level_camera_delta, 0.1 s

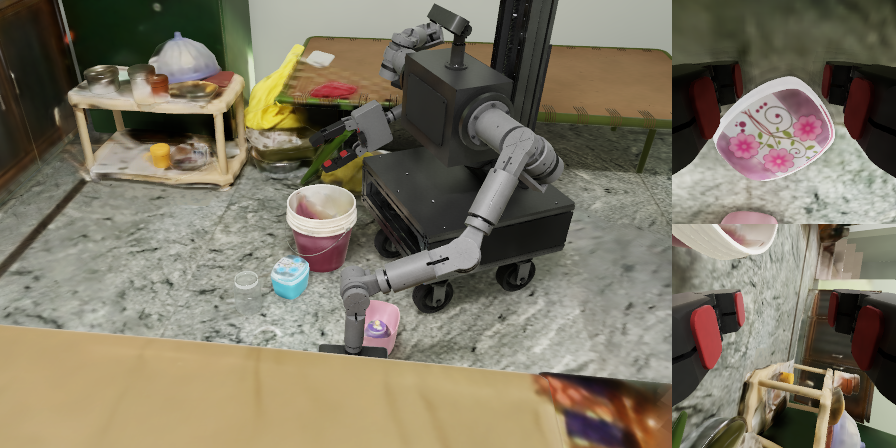R -60 1058 2012, -87 36 -32, -35 -93 -11, 106. L 32 1376 1021, -4 100 -5, -100 -4 9, 106. Camera 1402, 0 56 83, 100 0 0

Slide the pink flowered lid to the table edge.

R500501502500500500500 L501503512500499500499
